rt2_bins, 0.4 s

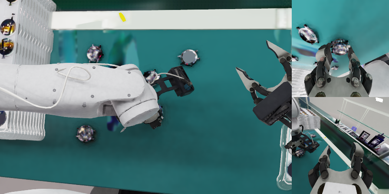R 378 -253 251, 73 68 0, 63 -68 36, 65. L 288 -32 35, 0 0 -100, -85 -53 0, 46. Camera 199 -178 859, 15 20 -97, 8 -98 -19

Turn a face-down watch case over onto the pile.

0 128 128 128 128 128 128 116 128 128 133 128 128 130 116
